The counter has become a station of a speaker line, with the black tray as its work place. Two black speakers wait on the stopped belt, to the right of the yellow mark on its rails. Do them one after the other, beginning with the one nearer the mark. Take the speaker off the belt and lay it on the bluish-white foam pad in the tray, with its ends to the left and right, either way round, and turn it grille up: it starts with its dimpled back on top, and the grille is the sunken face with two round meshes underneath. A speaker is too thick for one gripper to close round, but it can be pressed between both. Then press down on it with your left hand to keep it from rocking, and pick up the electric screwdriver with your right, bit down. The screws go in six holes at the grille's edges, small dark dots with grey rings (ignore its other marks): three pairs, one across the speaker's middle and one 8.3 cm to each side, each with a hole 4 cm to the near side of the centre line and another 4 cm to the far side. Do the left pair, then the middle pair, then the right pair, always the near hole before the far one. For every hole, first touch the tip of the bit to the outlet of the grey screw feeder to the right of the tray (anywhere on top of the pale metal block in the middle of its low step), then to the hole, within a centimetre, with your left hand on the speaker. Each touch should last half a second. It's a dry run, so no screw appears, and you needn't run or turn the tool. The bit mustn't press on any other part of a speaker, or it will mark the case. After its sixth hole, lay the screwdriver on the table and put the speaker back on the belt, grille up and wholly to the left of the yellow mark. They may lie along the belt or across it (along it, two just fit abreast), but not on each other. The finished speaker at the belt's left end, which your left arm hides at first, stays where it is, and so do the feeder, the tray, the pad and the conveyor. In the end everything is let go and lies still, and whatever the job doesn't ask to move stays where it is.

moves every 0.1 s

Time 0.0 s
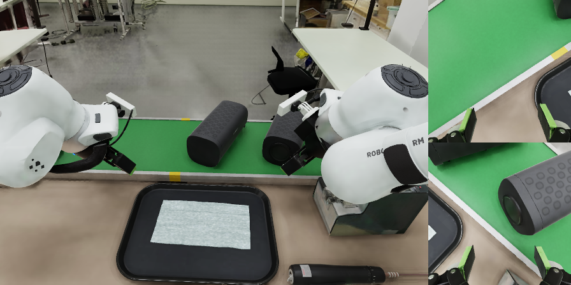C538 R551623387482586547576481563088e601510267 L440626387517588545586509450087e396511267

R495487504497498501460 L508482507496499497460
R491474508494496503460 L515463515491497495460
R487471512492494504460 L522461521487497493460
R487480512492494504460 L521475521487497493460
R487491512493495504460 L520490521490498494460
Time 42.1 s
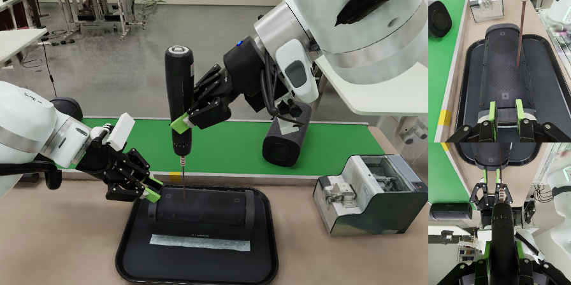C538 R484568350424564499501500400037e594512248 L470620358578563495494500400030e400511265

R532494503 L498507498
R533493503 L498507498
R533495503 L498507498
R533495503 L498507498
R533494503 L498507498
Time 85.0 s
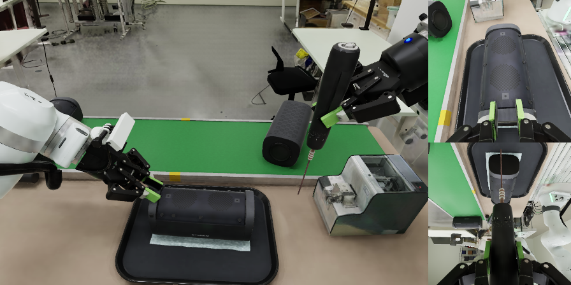C538 R546568356423564500500500400037e608516236 L470620358578563495494499400030e400511265

R531494510 L498507498
R531494510 L498507498
R532494510 L498507498
R532495510 L498507498
R531496510 L498507498
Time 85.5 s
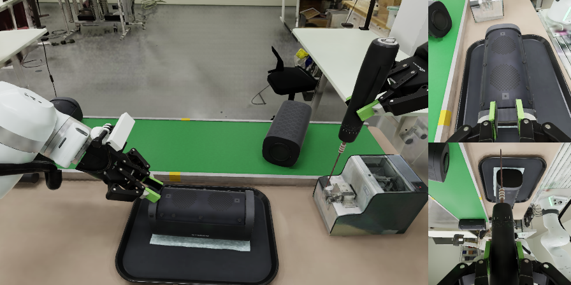C538 R561568361423564500501500400037e609514241 L470620358578563495494499400030e400511265

R532498511 L498507498
R532499510 L498507498
R522501507 L498507498
R513504504 L498507498
R504504501 L498507498
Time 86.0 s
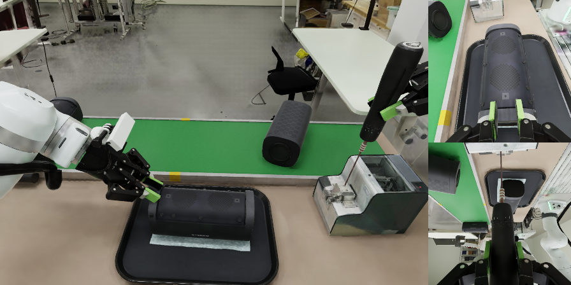C538 R575571365423564499501500400037e609512247 L470620358578563495494499400030e400511265

R502503500 L498507498
R500501499 L498507498
R499502499 L498507498
R500503499 L498507498
R501504499 L498507498
R502504499 L498507498
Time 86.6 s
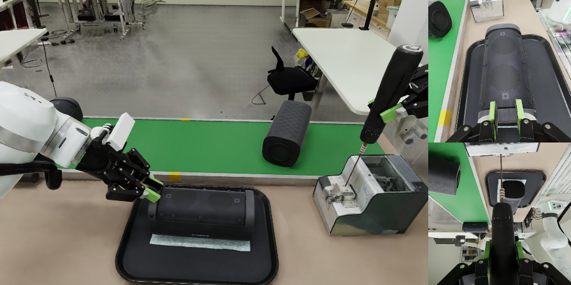C538 R575572365423564499501500400037e609512248 L470620358578563495494499400030e400511265

R502504499 L498507498
R502504500 L498507498
R501504500 L498507498
R501504500 L498507498
R501504500 L498507498
R501504500 L498507498
R501504500 L498507498
R501497500 L498507498
R500489500 L498507498
R486484499 L498507498
R471480498 L498507498
R475486498 L498507498
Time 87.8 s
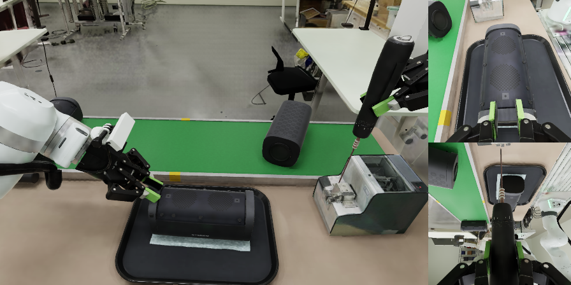C538 R568568365424565498502500400037e609513247 L470620358578563495494499400030e400511265

R478493500 L498507498
R474496499 L498507498
R461495498 L498507498
R460494498 L498507498
R465493498 L498507498
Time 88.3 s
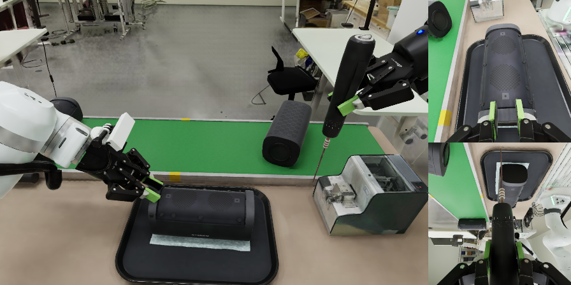C538 R555568365424565499502500400037e608513245 L470620358578563495494499400030e400511265

R465494499 L498507498
R463495499 L498507498
R463495499 L498507498
R463495499 L498507498
R463495500 L498507498
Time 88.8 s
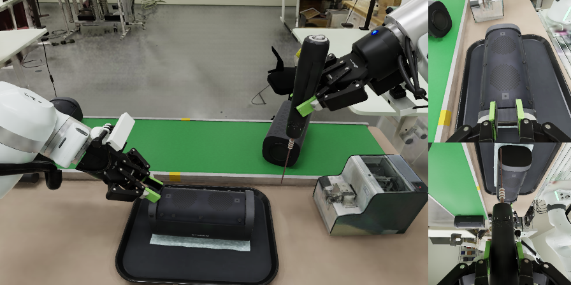C538 R535568364424565499501500400037e607513246 L470620358578563495494499400030e400511265

R462495500 L498507498
R465495500 L498507498
R478495500 L498507498
R483495500 L498507498
R484495500 L498507498
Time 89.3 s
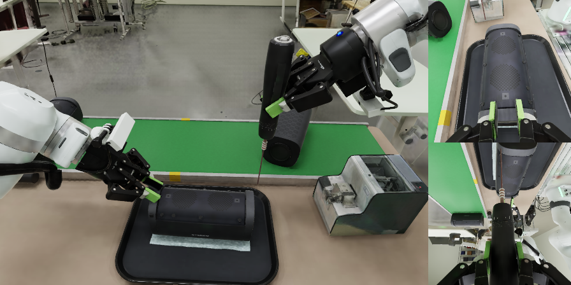C538 R522568363424565499501500400037e605512248 L470620358578563495494499400030e400511265

R479496500 L498507498
R483496501 L498507498
R489495501 L498507498
R492497500 L498507498
R493499500 L498507498
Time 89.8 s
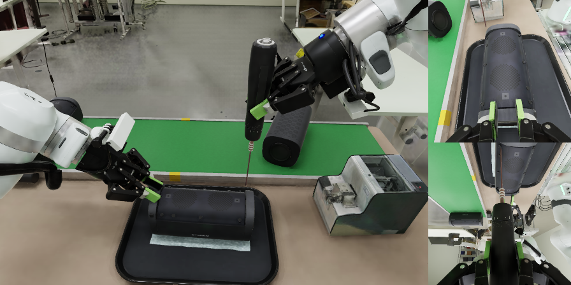C538 R516570363424565499501500400037e604511250 L470620358578563495494499400030e400511265

R494501500 L498507498
R494501500 L498507498
R493501500 L498507498
R494499500 L498507498
R496496500 L498507498
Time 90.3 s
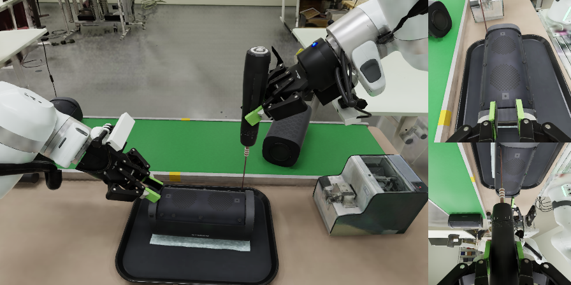C538 R515573363424565499501500400037e604511251 L470620358578563495494499400030e400511265

R497494500 L498507498
R498494500 L498507498
R498494500 L498507498
R498496499 L498507498
R499498499 L498507498
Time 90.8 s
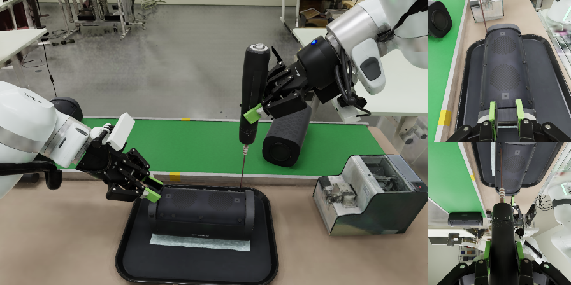C538 R514572363423564499501499400037e604511251 L470620358578563495494499400030e400511265

L498507498
L498507498
L498507498
L498507498
L498507498
L498507498
L498507498
R500502500 L498507498
R499505501 L498507498
R499507501 L498507498
R499508502 L498507498
R500506501 L498507498
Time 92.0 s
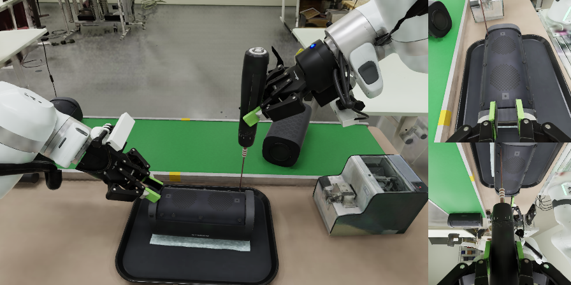C538 R514573363423564499501499400037e604511252 L470620358578563495494499400030e400511265

R501505501 L498507498
R502505501 L498507498
R503505501 L498507498
R503505501 L498507498
R502505500 L498507498
R502505500 L498507498
R502505500 L498507498
R502505501 L498507498
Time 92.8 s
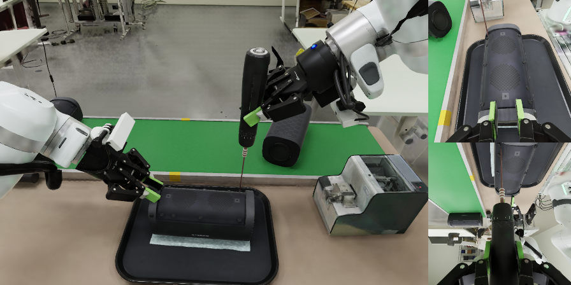C538 R514573363423564499501499400037e604511252 L470620358578563495494500400030e400511265

R502505501 L498507498
R501497500 L498507498
R500489500 L498507498
R500480500 L498507498
R498472500 L498507498
R500481500518485500490 L498507498
R500493500536470500490 L498507498
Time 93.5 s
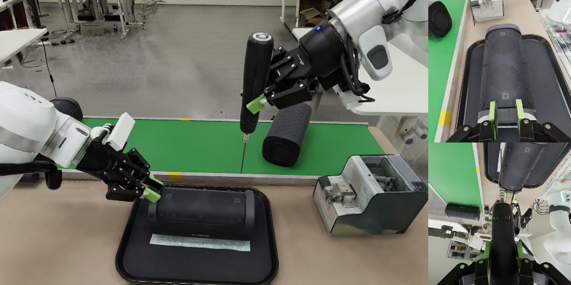C538 R514566363424565499517518403037e604511251 L470620358578563495494500400030e400511265

R499499500541465501490 L498507498
R499497500539467501490 L498507498
R499495501524480501490 L498507498
R499496501525479501490 L498507498
R499496500536469501490 L498507498
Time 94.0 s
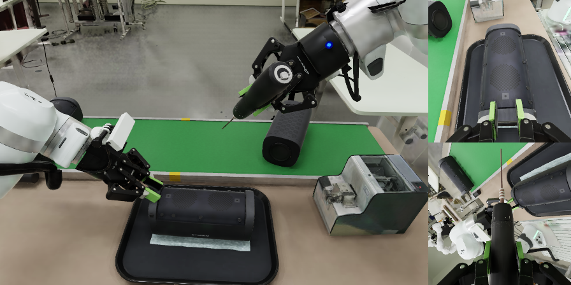C538 R514566363424565500557566452037e607511251 L470620358578563495494500400030e400511265

R498496500541465502490 L498507498
R500497501541465501490 L498507498
R511505495528475501490 L498507498
R522511489514485500490 L498507498
R526512486508491500490 L498507498
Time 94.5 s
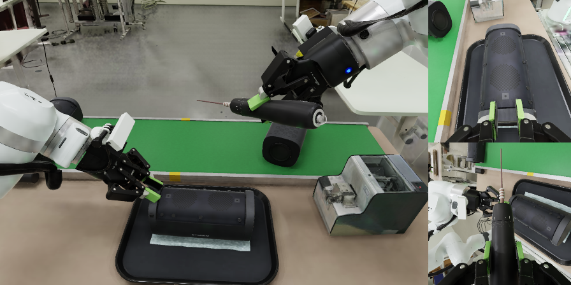C538 R520570361424565498564575518037e612512251 L470620358578563495494500400030e400511265

R524510486507491500490 L498507498
R524512486508490500490 L498507498
R525513488507491500490 L498507498
R525511488508491500490 L498507498
R525511485509490500490 L498507498
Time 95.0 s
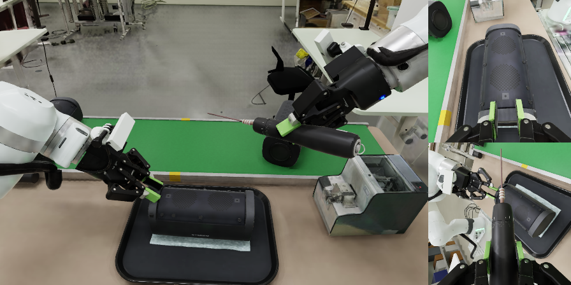C538 R532578354426567495560570540037e616514244 L470620358578563495494500400030e400511265

R524511487507491500490 L498507498
R525512487508491500490 L498507498
R525511487509490500490 L498507498
R524511488507491500490 L498507498
R525512487507491500490 L498507498
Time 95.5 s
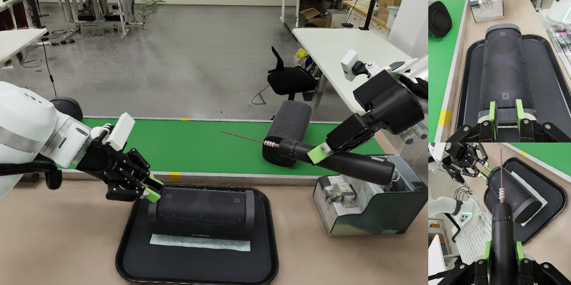C538 R545587347427568492551562560037e621517238 L470620358578563495494500400030e400511265

R525512488509490500490e512508489 L498507498
R524512488508492500490e512509487 L498507498
R525511486507491500490 L498507498
R525512486508490499490 L498507498
R525512488507491500490 L498507498
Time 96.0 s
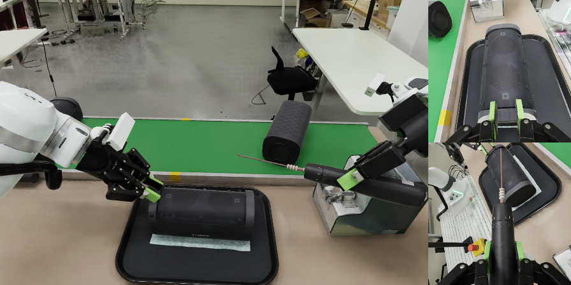C538 R558595341430570490540551577037e625521233 L470620358578563495494500400030e400511265

R525512488508491500490 L498507498
R526512487509490500490 L498507498
R525512489508492500490 L498507498
R525512487508491500490 L498507498
R526513487508490499490 L498507498
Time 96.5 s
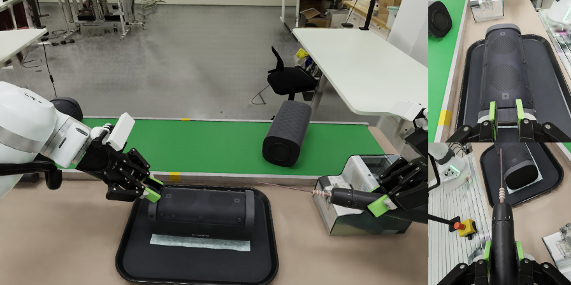C538 R571603334432573489525537589037e627525226 L470620358578563495494500400030e400511265

R525512488507491500490 L498507498
R524514489508491500490 L498507498
R523518488509490500490 L498507498
R522518490508492500490 L498507498
R519521492508492500490 L498507498
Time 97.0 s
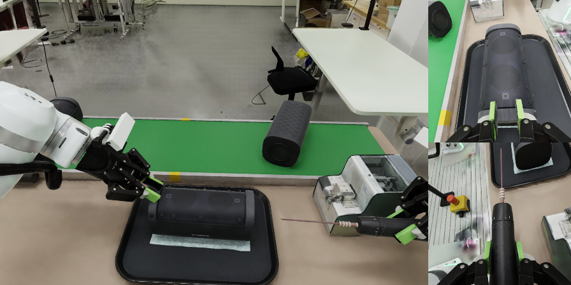C538 R583614328434575488509523597037e628528222 L470620358578563495494500400030e400511265

R516524493509490499490 L498507498
R513525494507491499490 L498507498
R511527497507493500490 L498507498
R509530499508492500490 L498507498
R506530499507492499490 L498507498
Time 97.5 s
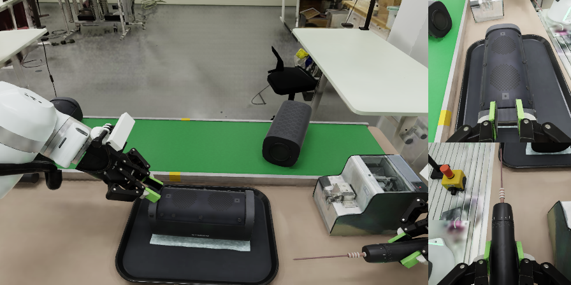C538 R588629325437577489493508599037e629527225 L470620358578563495494500400030e400511265

R503530500503496499490 L498507498
R501530503 L498507498
R501533503 L498507498
R500522503 L498507498
R500509504 L498507498
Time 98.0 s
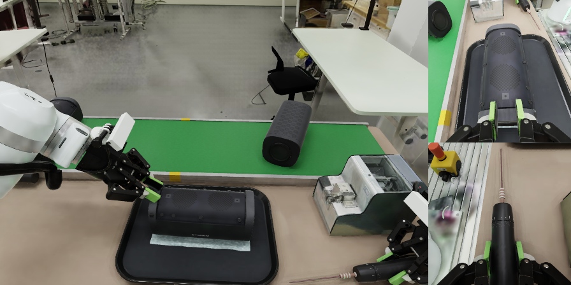C538 R588643325438578489490507599037e631521236 L470620358578563495494500400030e400511265

R501501503 L498507498
R501502502 L498507498
R500502501500500501523 L498507498
R500500502500500501523 L498507498
R500500502500501500523 L498507498
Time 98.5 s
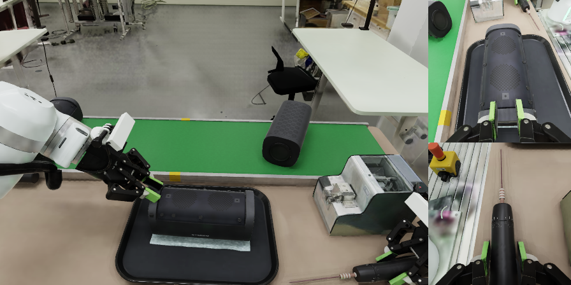C538 R588644326437577489490506599048e632521238 L470620358578563495494500400030e400511265

R500500501499501499516 L498507498
R500500501499500500507 L498507498
L498507498
L498507498
L498507498
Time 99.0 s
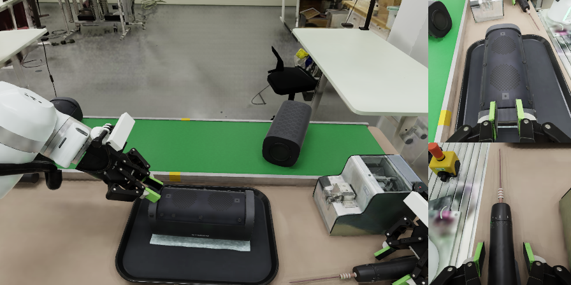C538 R588644326438577489491507599060e631521238 L470620358578563495494500400030e400511265

L498507498
L498507498
L498507498
L498507498
L498507498
L498507498
R500485500 L498507498
R500470500 L498507498
R502465499 L498507498
R501468497501501499500 L498507498
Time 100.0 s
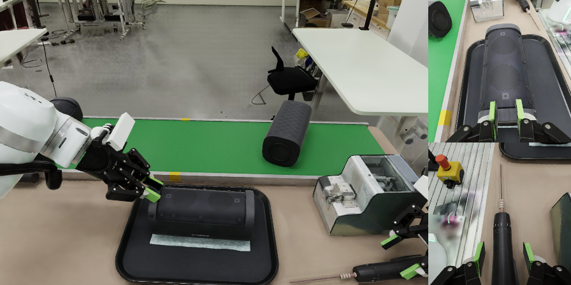C538 R588633326437577489491507599060e631525228 L470620358578563495494500400030e400511265

R497469498502501498500 L498507498
R496469500502501498500 L498507498
R487475500503502499460 L498507498
R476481501504503499460 L498507498
R474485501503503498460e496514482 L498507498
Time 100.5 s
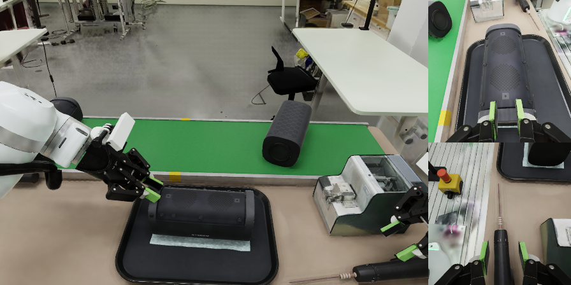C538 R583621327438578494493503600047e629533216 L470620358578563495494500400030e400511265

R473492502503503499460e499510489 L498507498
R470497504504502499463 L498507498
R468500504504502499473 L498507498
R468499507504503499483 L497502498501500505500
R470500512504503498493 L496497498502500508500
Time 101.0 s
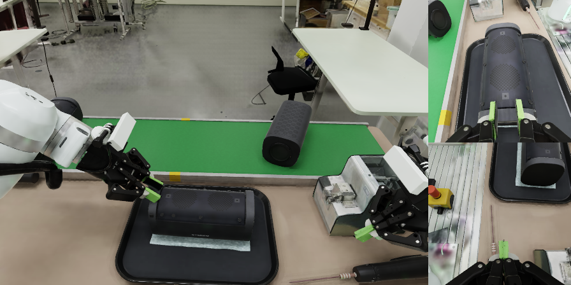C538 R565617329439579502498496600000e628534215 L470620358576565495494500400030e400511264

R474504513504503497500e472480511 L495494498502500509500
R474503515504502499500 L493493498502500507500
R472501519504502500500e511483528 L490496499502500507500
R474503519503502499500e511481532 L490497500502499506500
R474504521503502499500 L489499499502499506470
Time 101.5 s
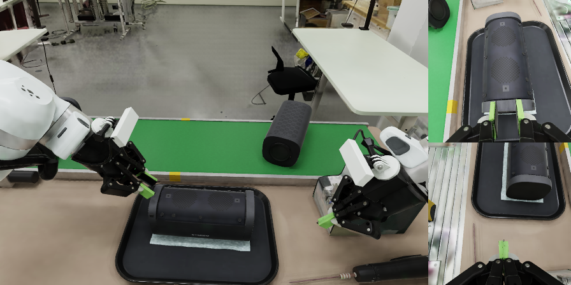C538 R552618337440580509501490600000e623524226 L466618358568574499494504400028e399511258

R475503522504503499500 L487503500502500507470
R476504520504502499500 L488504500501500507474
R474505519503502498500 L490505500501499507483
R476505519503503499500 L491506500502499507493
R476505518504502499500 L492507499502499507500
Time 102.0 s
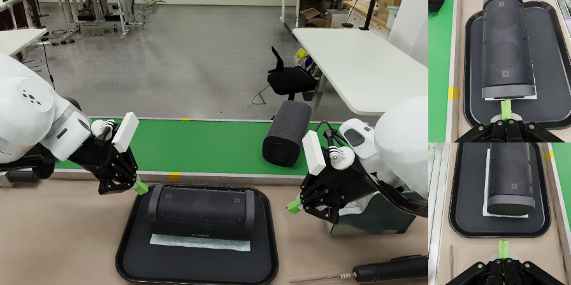C538 R540620346442580515505485599000e620516241 L462620359559580501494506400000e400511255

R486505510503501499500 L494504499501500504500
R490503507 L496504499501500503500
R490503506502501500500 L497505499501500503500
R487505508 L497506499501500504500
R490506506502501499500e487496512 L498504499500499503500
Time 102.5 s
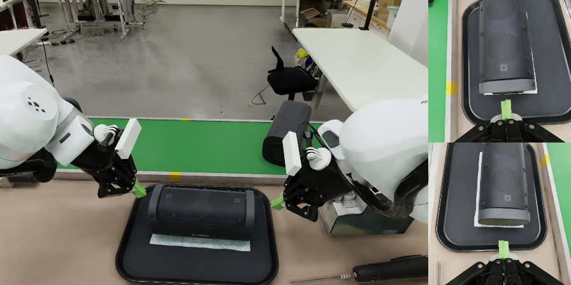C538 R532623350443580519506482598000e615512251 L460623359554584503493508401000e400511255

R493502505e489497506 L498503500500499502500
R494502504502501500500 L498504500501500502500
R495503505 L497504500
R495503504 L498504499500500502500
R495502504501501499500 L498503499500500502500
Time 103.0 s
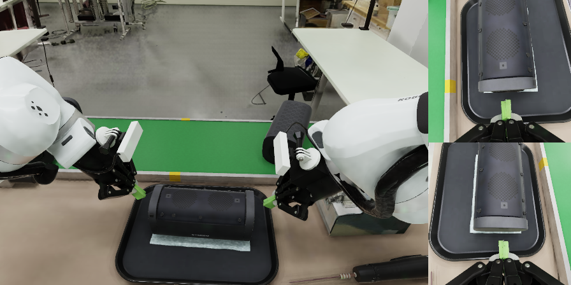C538 R529623352443580520507480598000e612511254 L460624359553585504493509401000e401511255

R496502503 L498502500
R498502502 L498501500
L498501499
R502500501
hold
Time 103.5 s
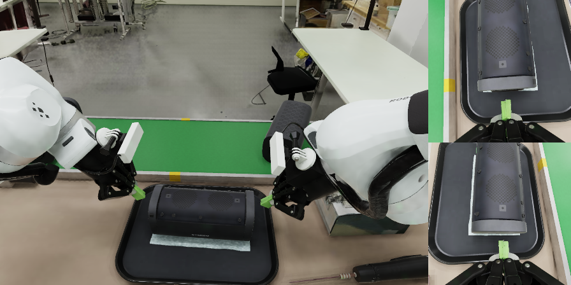C538 R527624353444580521508480598000e611511256 L459624359552586504493509401000e401511255

hold
hold
hold
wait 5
R497511500 L503511500
R494522501 L506522500
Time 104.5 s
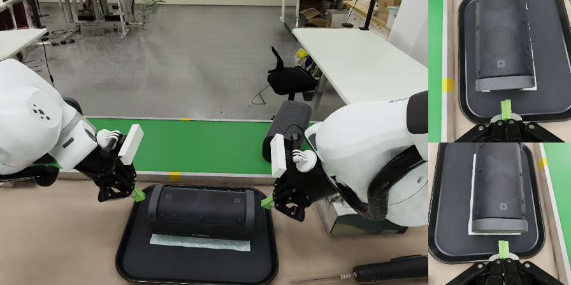C538 R527626352444580521508479598000e610511257 L460627358551586504493508401000e401511256

R492531502 L508530501
R491528504 L508529502
R493514503 L507516502
R495504502 L506505501
R495498501 L506498501
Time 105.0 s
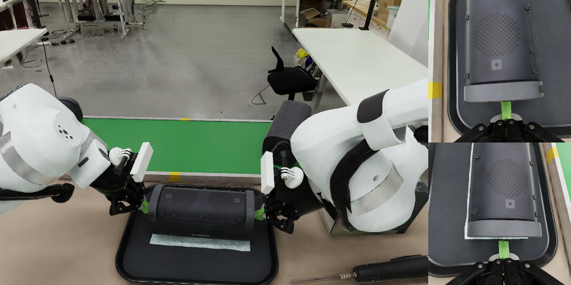C538 R524635353444580522508479597000e603510268 L463636358551586504493509401000e403511264

R495499500 L505499500
R495500500 L505500500
R495500501 L505500501
R495501501 L506501501
R495501500 L505501500
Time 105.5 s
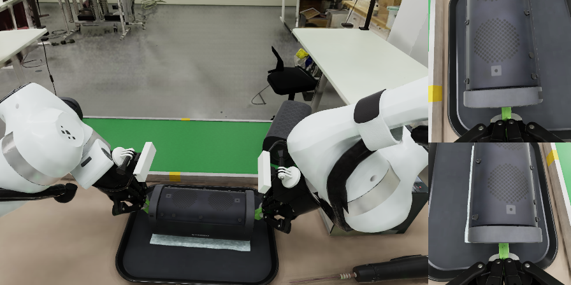C538 R523635353444580522508479597000e603510268 L464635358551586504493509401000e403511264

R493501499 L507501499
R492501499 L508501499
R490496500 L508496500
R489490501 L508491501
R484474510 L503475509
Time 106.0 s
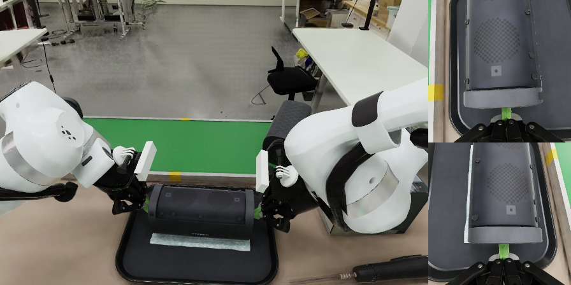C538 R523633354445581522508479597000e602510268 L464634359550586505494509401000e403511264

R479459517 L498460517
R473466524 L493466523
R472484526 L492484525
R473496529 L493496526499500499500
R472495531 L493495529
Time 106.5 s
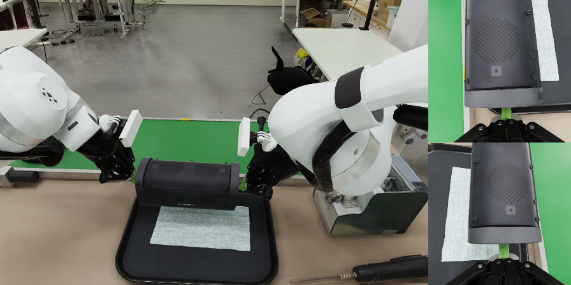C538 R514624367445581522508479597000e598510272 L455624372550587505495509401000e402511266

R472492529500498501500 L493493528
R472495528 L493497528
R472497530 L492498529500500499500
R472496530499498501500 L492497529
R472496529 L492496528
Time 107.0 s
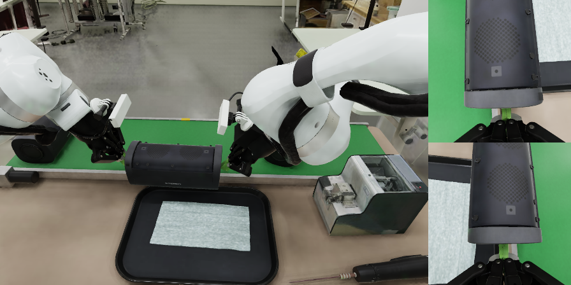C538 R505623383445581521507479597000e589513284 L446624386549587506496510401000e401512277

R472496529 L493497528
R472496530 L493498529499500498500
R472496529 L493498528
R472497529 L492497529
R472497530500498501500 L492497529
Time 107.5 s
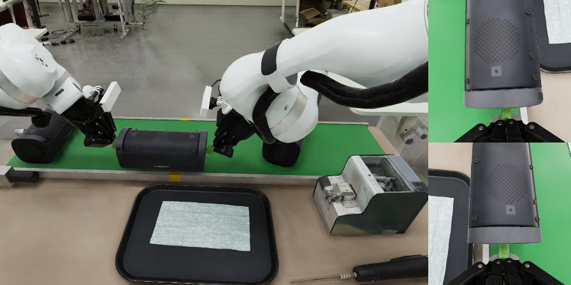C538 R496623396445581521506479598000e581518294 L437624399549587506497509400000e399514288

R472496530 L492497529
R472497530 L493498529
R472496529 L493498529500500498500
R472497529 L492498529
R472497529 L492498529
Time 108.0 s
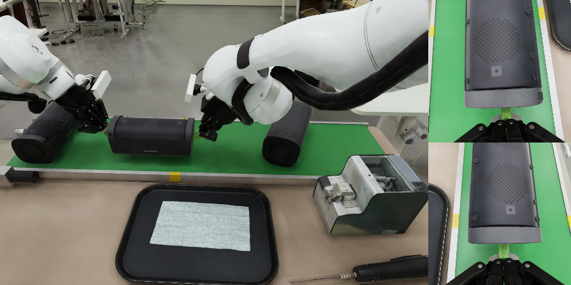C538 R485624413444581521505479598000e573527306 L426624416549587507498509400000e397519301

R472497530499498501500 L493498530
R472497529 L493498529
R472497530 L493498529499500498500
R472497529 L492498530
R472497529 L493499530
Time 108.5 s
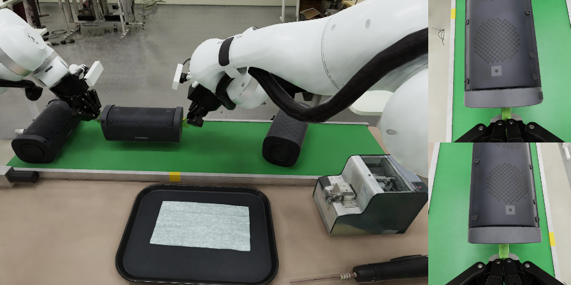C538 R476624429444581519504479598000e566539317 L417624431550587507498509400000e393526313

R473499529 L493501530
R472501529 L493502530
R474501525 L495502526
R479501517 L500501519
R484499510 L505500512
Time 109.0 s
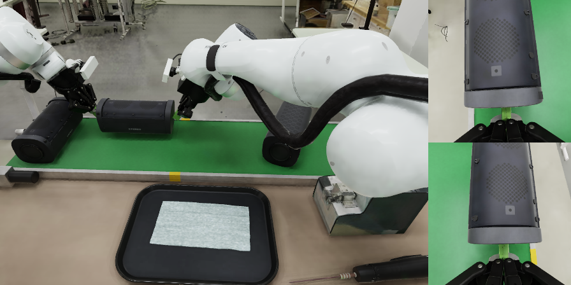C538 R468626441444581519504480598000e560555326 L409626443550587507498509400000e390535323

R488500504 L508502506
R489503500 L510505503
R491504498 L511506500
R491502498 L511504501
R492502498 L510504501
